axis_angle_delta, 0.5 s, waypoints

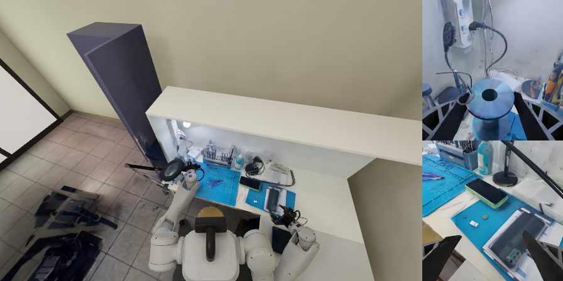R 254 -412 150, 76 27 -58, 35 -94 2, 82. L 620 183 166, 90 19 -39, 21 -98 0, 56. Camera -72 -26 1251, 64 3 -77, 0 -100 -3

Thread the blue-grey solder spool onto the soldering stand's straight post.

left position: 0.2 -0.1 0.3; rotation: -0.78 -0.63 0.03 0.4; gripper: 1.5
